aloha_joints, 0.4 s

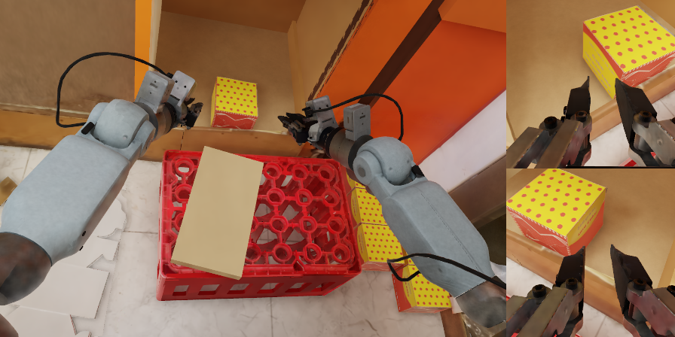R joints -28 72 -6 67 27 -29 -7, 705 -63 125, 72 40 -57, 49 -87 0, 21. L joints 21 -59 19 -62 -44 19 12, 713 144 124, 70 -44 -56, -52 -86 4, 21. Camera 120 215 863, 50 -22 -84, -3 -97 24
[0.368, -1.023, 0.324, -1.075, -0.771, 0.328, 0.216, 0.22, -0.482, 1.254, -0.107, 1.161, 0.465, -0.501, -0.128, 0.22]

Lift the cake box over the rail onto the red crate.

[0.336, -1.035, 0.346, -1.035, -0.741, 0.313, 0.240, 0.22, -0.448, 1.268, -0.127, 1.103, 0.464, -0.479, -0.143, 0.22]
